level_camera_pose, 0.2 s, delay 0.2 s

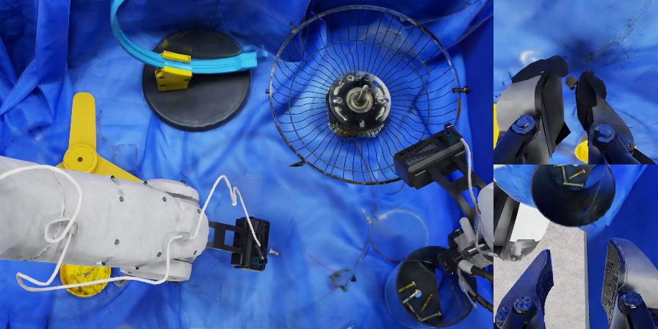R 249 768 113, 0 100 0, 89 -1 46, 35. L -95 975 141, 0 100 4, -10 4 -99, 5. Camera 1022, 0 96 27, 100 0 0
R562692278500600500589499546035 L476744285500600504490504401005

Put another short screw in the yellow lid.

R562692278500600501589499546035 L438747280500600499486499401000
